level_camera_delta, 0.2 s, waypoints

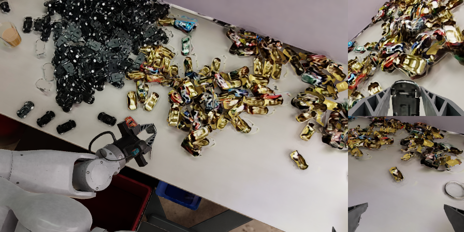R 438 907 -7, -2 58 81, 100 1 1, 78. L -71 1013 281, 57 51 64, 44 47 -77, 30. Camera 1099, 0 95 31, 100 0 0

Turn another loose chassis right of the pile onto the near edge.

L515506475499492482490
